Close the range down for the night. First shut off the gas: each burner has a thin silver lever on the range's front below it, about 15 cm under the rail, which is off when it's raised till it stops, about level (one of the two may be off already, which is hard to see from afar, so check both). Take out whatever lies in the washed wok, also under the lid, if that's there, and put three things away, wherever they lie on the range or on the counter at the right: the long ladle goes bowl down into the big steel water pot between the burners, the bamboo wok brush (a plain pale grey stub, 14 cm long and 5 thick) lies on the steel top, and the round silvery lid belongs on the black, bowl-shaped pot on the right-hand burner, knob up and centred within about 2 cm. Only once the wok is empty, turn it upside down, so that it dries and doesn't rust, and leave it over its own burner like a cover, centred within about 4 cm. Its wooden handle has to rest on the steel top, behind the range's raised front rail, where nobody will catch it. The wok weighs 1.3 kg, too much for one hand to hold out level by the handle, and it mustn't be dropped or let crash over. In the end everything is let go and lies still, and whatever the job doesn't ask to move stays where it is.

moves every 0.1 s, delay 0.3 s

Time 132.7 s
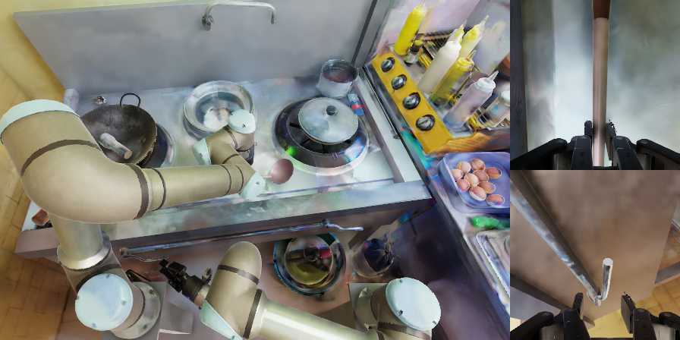C559 R419766309414500551480591465044 L494729381499600499488501599017

L500497501
hold
hold
L499491515503502500490
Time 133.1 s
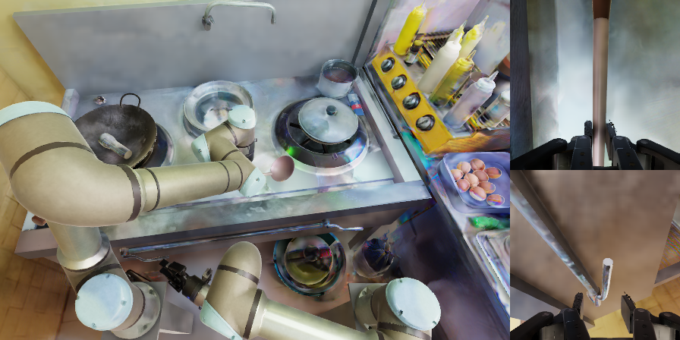C559 R419766309414500551480591465044 L494725381499600499488501599017

L494472551510506502490
L483445597518512505490
L467422628523516510490
L472444589515511508490
L464440582514509510490
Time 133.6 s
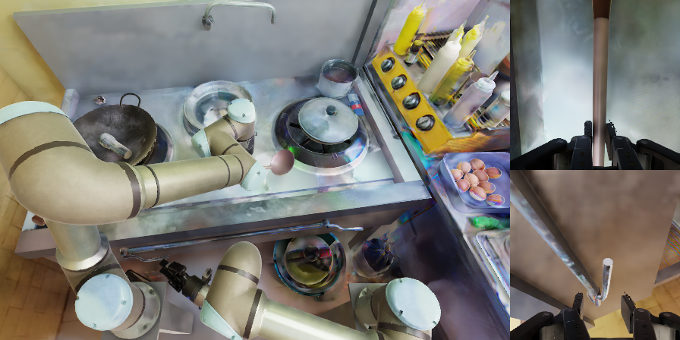C559 R419766309414500551480591465044 L493718392498600507493493599017

L460441572512508510490
L457435576513508511490
L477470533506504506490
L494493508
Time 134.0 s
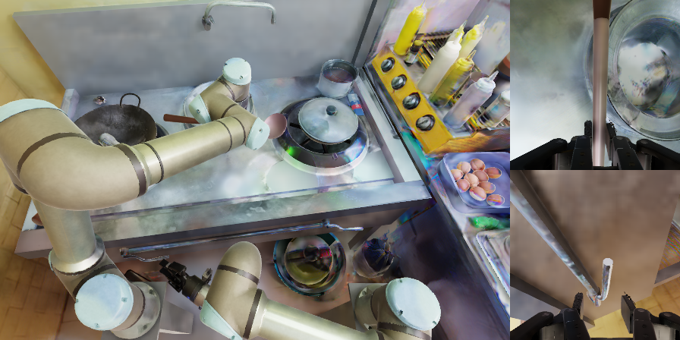C559 R419766309414500551480591465044 L483695427491595529509472596017

hold
hold
hold
L496503507500501502490
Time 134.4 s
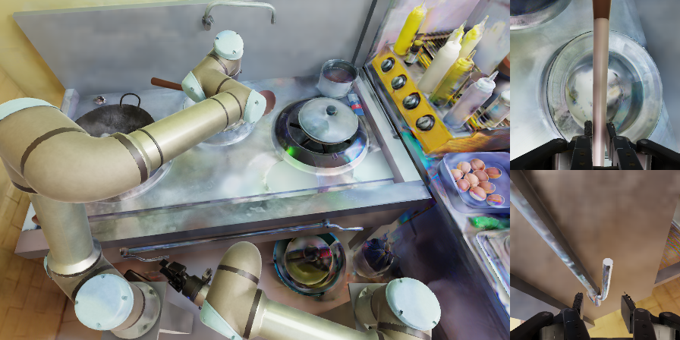C559 R419766309414500551480591465044 L475683441486592537516465592017

L485510526499504509490
L468521551498507517490
L451531570496511525490
L438539578494513529490
L431544576491514531490
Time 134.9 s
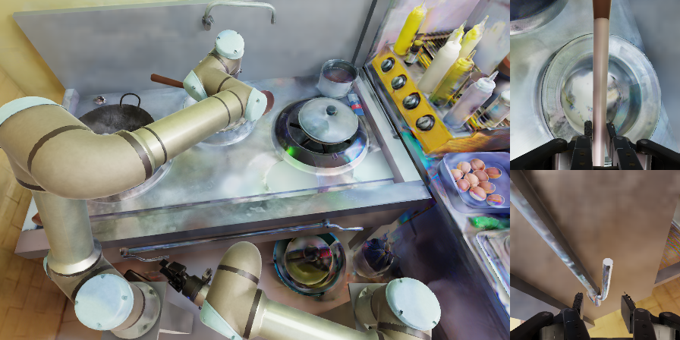C559 R419766309414500551480591465044 L472685446481591538521466592017

L431543567489512529490
L441538551490509524490
L459526532492506516490
L481513514496503507490
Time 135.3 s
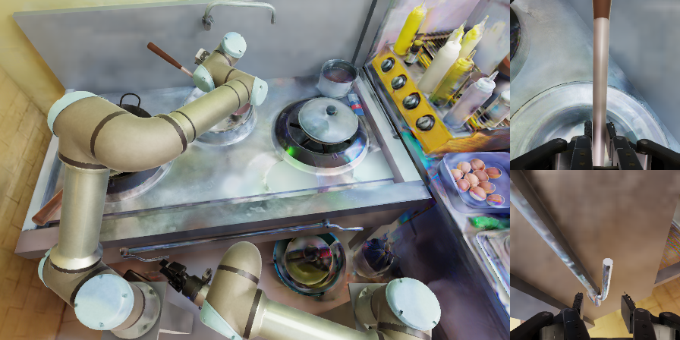C559 R419766309414500551480591465044 L452698473456582537545484588017

L494504503
hold
hold
hold
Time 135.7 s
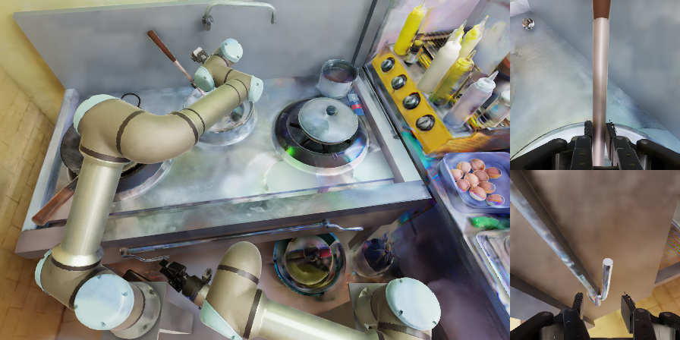C559 R419766309414500551480591465044 L439707484444576534552500585017

hold
L501506499
L504511498
L506516497
L507517496
L507517496
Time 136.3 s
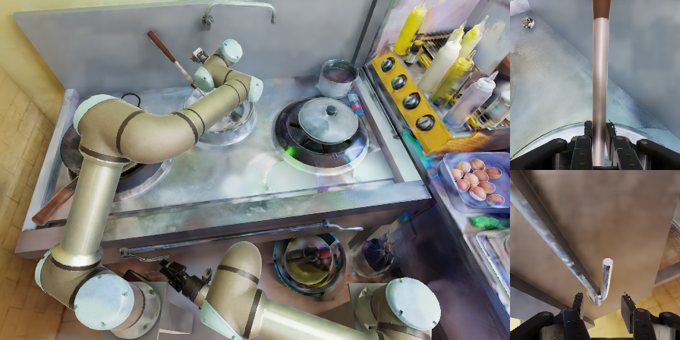C559 R419766309414500551480591465044 L439707484444576534552500585017

L507517496
L506514497
L506514497
L506515497
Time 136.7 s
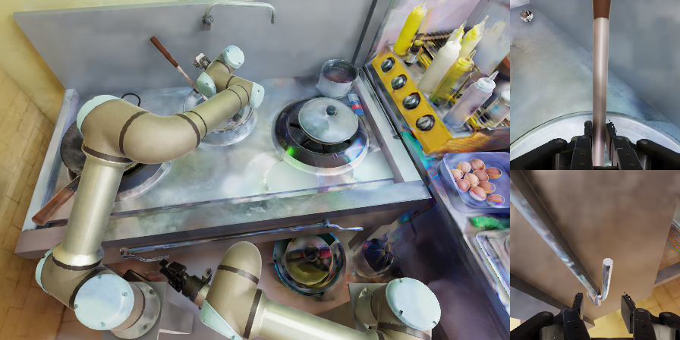C559 R419766309414500551480591465044 L441713483444576534552500585017

L507518497
L507517497
L507517497
L507517496
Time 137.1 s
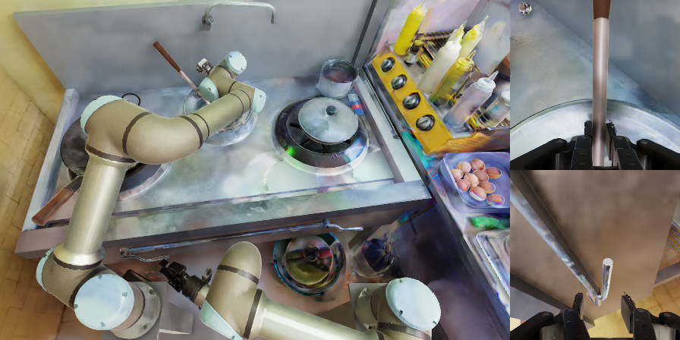C559 R419766309414500551480591465044 L442718482444576534552500585017

L505514497
L504510498
L502507499
L501507499
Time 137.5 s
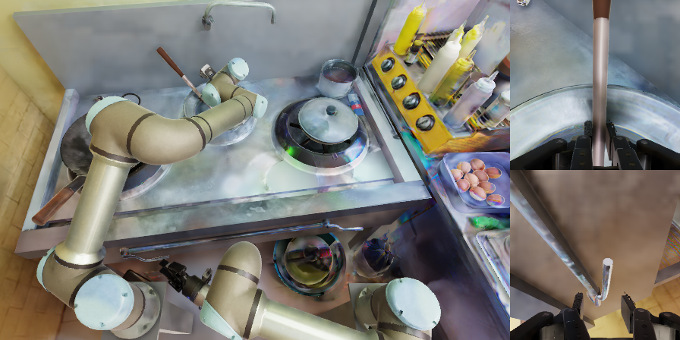C559 R419766309414500551480591465044 L444723481444576534552500585017

L501507499
L501505500500500501523
L501503500500500501523
L501501500500500500523
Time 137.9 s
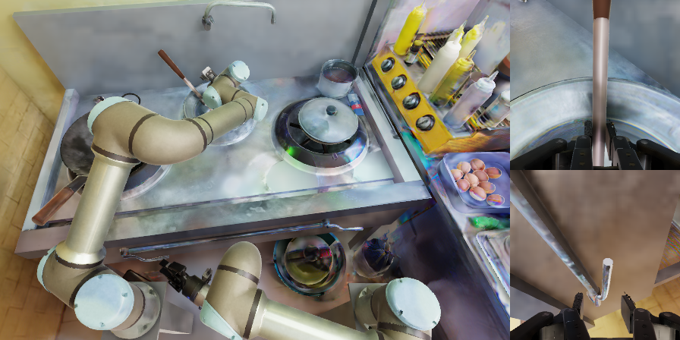C559 R419766309414500551480591465044 L445725481444576534552500585017

L501500500500500500514
L503495499500500500528
L504489498500500500527
L506484497500500500526
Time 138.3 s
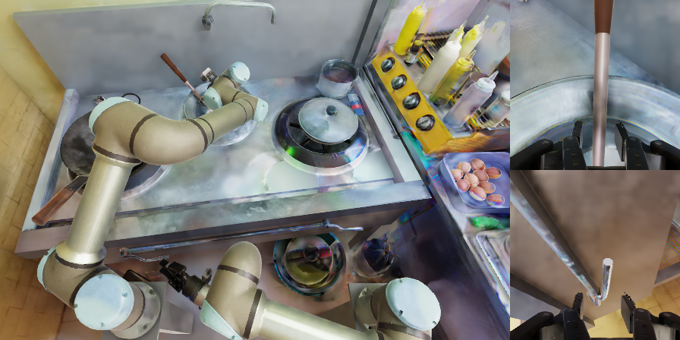C559 R419766309414500551480591465044 L445726481444576534552501585039

L506482498501500500517
L506482498501500500505
L506482498
L506483497
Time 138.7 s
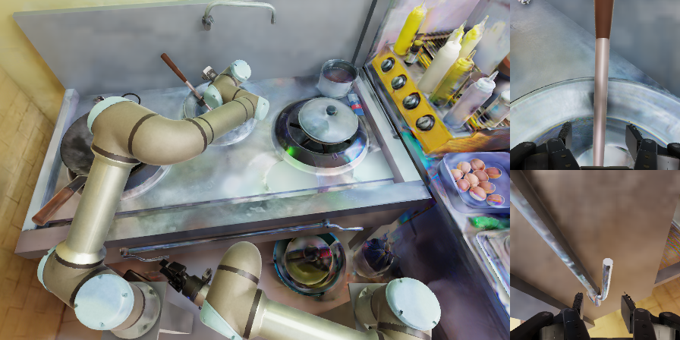C559 R419766309414500551480591465044 L446723480444576534552501585064

L505487498
L503492499
L501497500
L501498500
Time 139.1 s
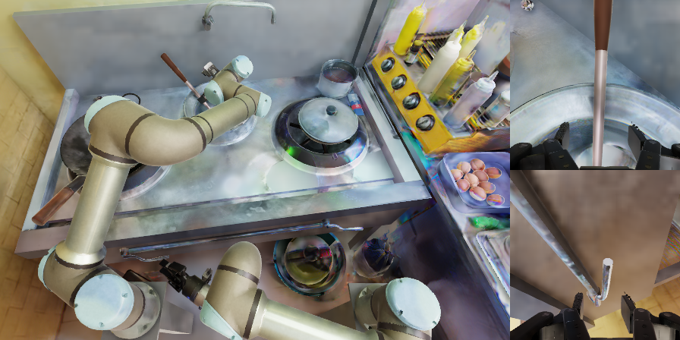C559 R419766309414500551480591465044 L448717479444575534552500585066

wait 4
L488490497498500497500
L458467487494501491500
L421439470491502483500
L402422455492504478500
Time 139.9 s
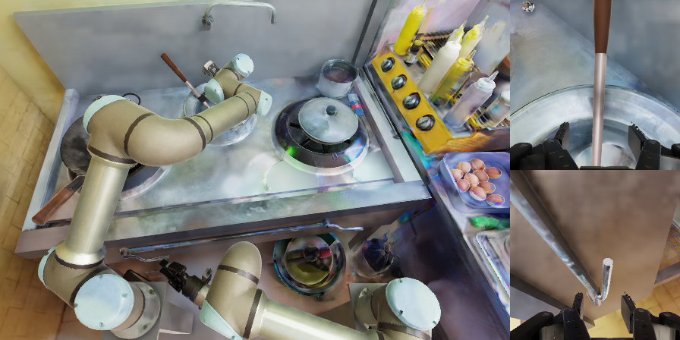C559 R419766309414500551480591465044 L448716478444576534552500585066

L410424449495506478500
L439446459498505485500
L471475478499503493500
L492494494
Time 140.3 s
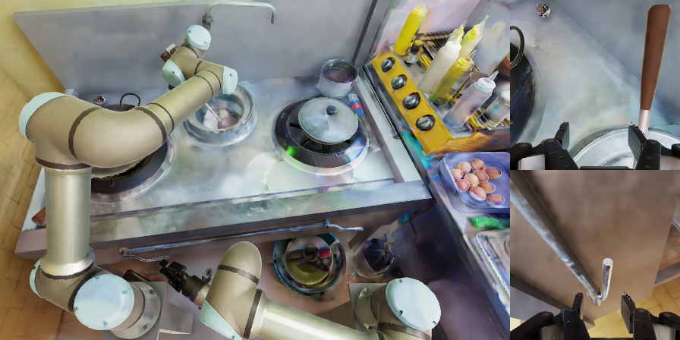C559 R419766309414500551480591465044 L422695468462588528555497584066

L498502500
L498502500
L498502500
L499502500
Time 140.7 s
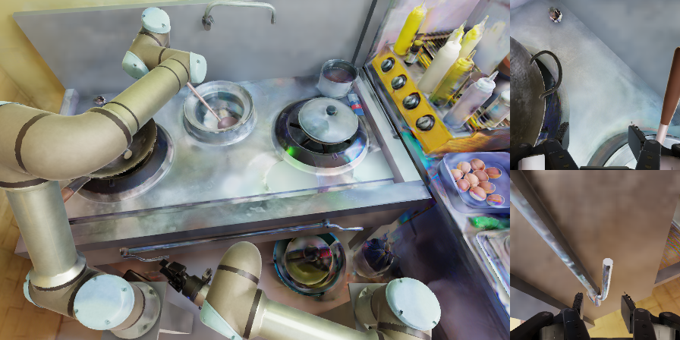C559 R419766309414500551480591465044 L411684461472592528557493582066

L499502500
hold
L482510489497500498500
L442530458489500493500
L400553414481500486500
L422539430486499489500
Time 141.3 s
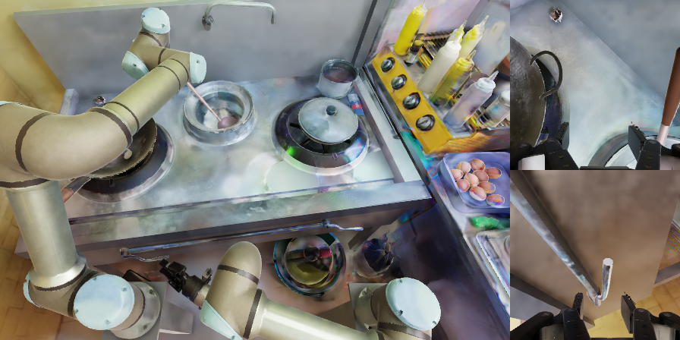C559 R419766309414500551480591465044 L410685461472592528557493582066

L427540415487499485500
L439536413489499484500
L446532421490499485500
L475516454496499491500
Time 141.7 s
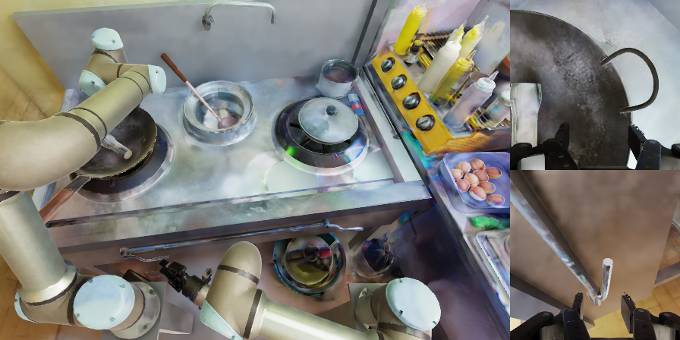C559 R419766309414500551480591465044 L383699438484598510557500582066

L492504484499500497500
L493503487
hold
hold
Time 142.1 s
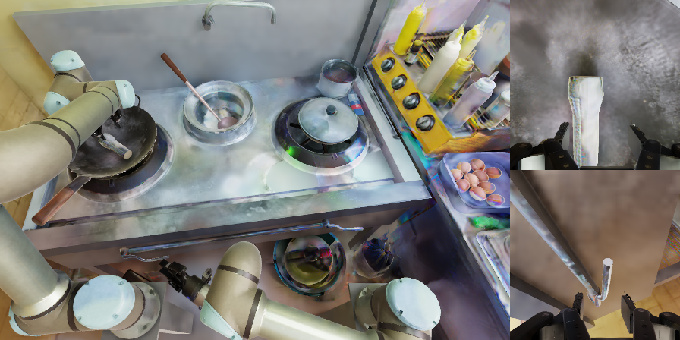C559 R419766309414500551480591465044 L367709415499600500556500583066

hold
L501505500500500500506
L502511499500499500506
L502517498500499500506
L502519497
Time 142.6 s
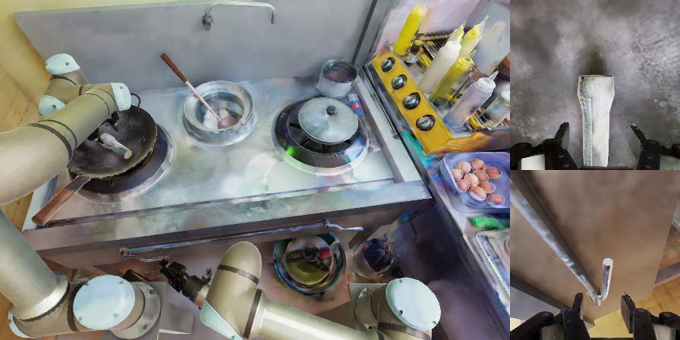C559 R419766309414500551480591465044 L366709414500600500556500583066

L501515498
L502515498
L502516498
L502519497
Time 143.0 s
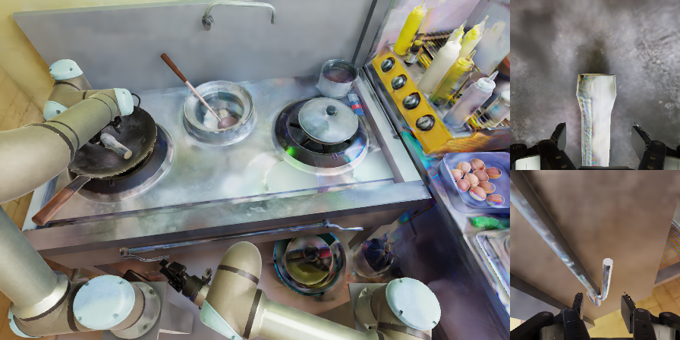C559 R419766309414500551480591465044 L366714413500600500555500583072

L502517497
L502515497
L501511498
L500509499
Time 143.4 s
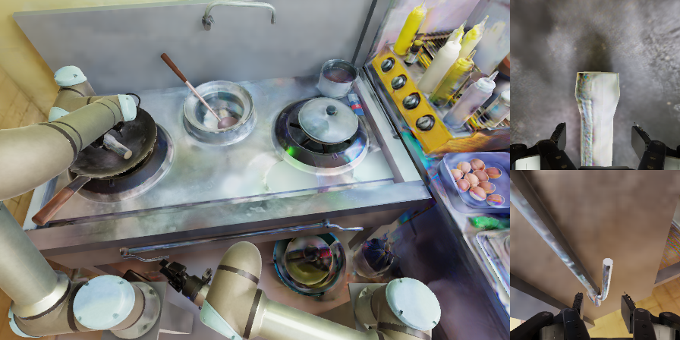C559 R419766309414500551480591465044 L367719413500600500555500583072

L500505499500500500460
L500503499500500500460
L500501499500500500460
L500500500500500500460
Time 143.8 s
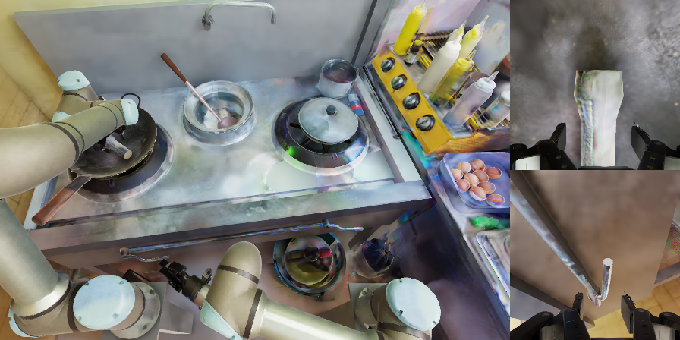C559 R419766309414500551480591465044 L367723413500600500555500583072

L500500499500500500460
L500500499500500500460
L500494500500500500460
L500488500
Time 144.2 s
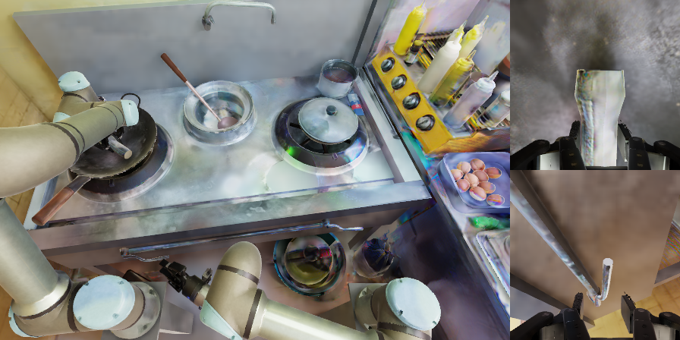C559 R419766309414500551480591465044 L367723412500600500555500583043

L500483500
L500482500
L500482501
L500482501
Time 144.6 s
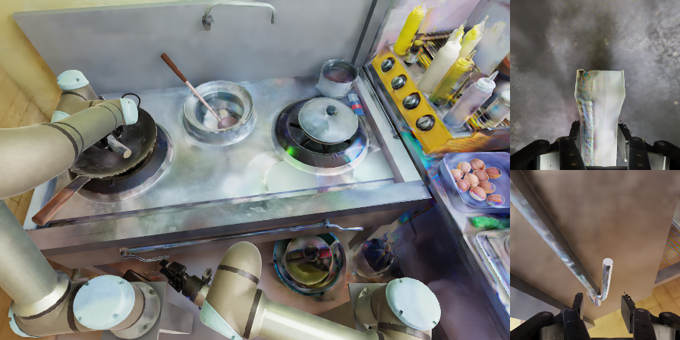C559 R419766309414500551480591465044 L367721412500600500555500583043

L500485501
L500491501
L500497501
hold
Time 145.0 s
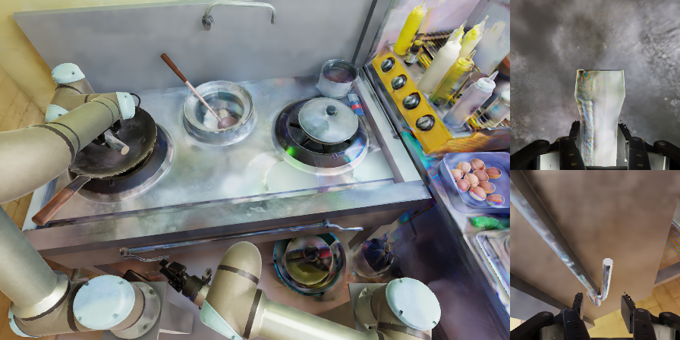C559 R419766309414500551480591465044 L367715412500600500555500583043

hold
L514492506501501500490
L550476518506504500490
L596454529511507500490
L627442528515510499490
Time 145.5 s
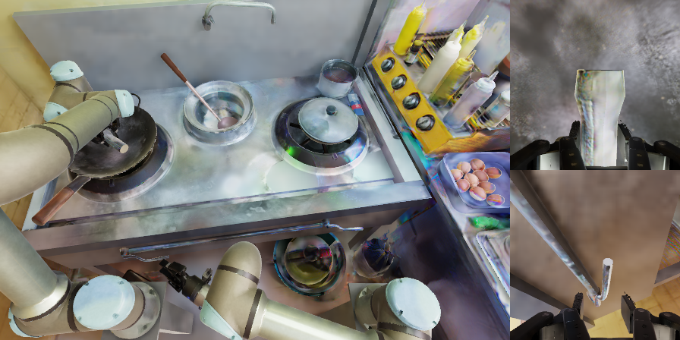C559 R419766309414500551480591465044 L367714412500600500555500583043

L625444517514510497490
L590460506510507497490
L544480501505503498490
L511495499
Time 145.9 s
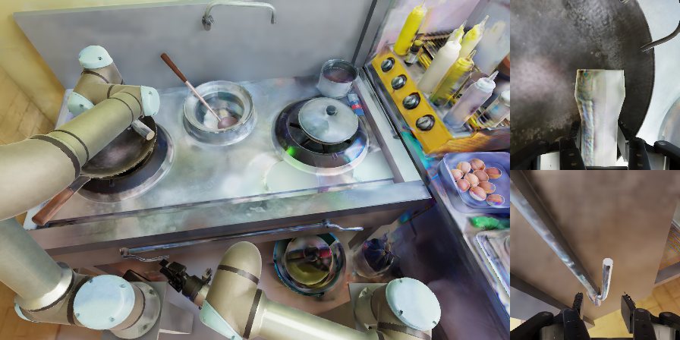C559 R419766309414500551480591465044 L401698420501599513563489577043

hold
hold
hold
hold
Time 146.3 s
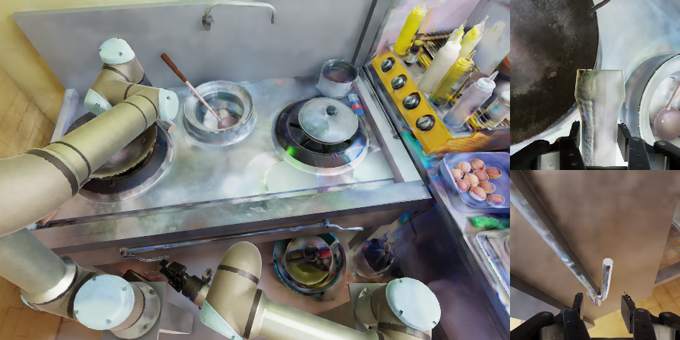C559 R419766309414500551480591465044 L418690421505598520566482573043

L513508498498501500490
L548528493495504500490
L592554481491508501490
L622574464488511502490
L583551471491508502490
L577550463492507503490
